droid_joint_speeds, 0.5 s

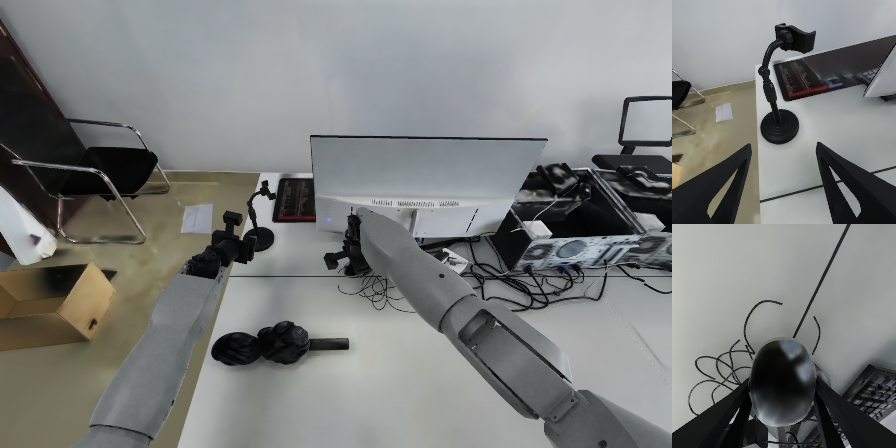R joints -47 -4 48 45 56 -8 75, 728 -9 70, 12 0 -99, 92 36 11, 58. L joints 16 27 -13 -77 19 24 6, 765 335 160, 89 -12 -43, -19 -97 -13, 69. Torso joints -232. Base. Camera 159 60 811, 72 0 -70, 1 -100 1

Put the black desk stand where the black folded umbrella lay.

[0.00, 0.00, 0.00, 0.00, 0.00, 0.00, 0.00, 0.81, 0.11, -0.22, 0.07, 0.20, 0.01, -0.17, -0.24, 0.22, 0.000, 0.000, 0.000, 0.000]
